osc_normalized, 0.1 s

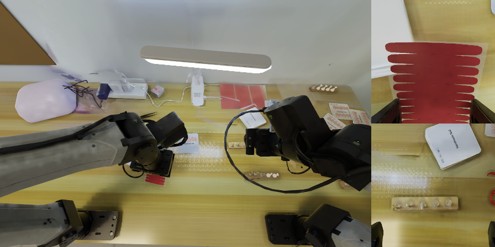R 231 -205 111, 49 2 -87, 3 -100 0, 93. L 158 106 46, 1 -1 -100, -16 -99 1, 60. Camera 41 12 558, 47 2 -88, 2 -100 -1

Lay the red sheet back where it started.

[0.000, 0.000, 0.000, 0.000, 0.000, 0.000, -0.90, 0.011, 0.074, 0.006, -0.003, -0.001, -0.005, -0.15]
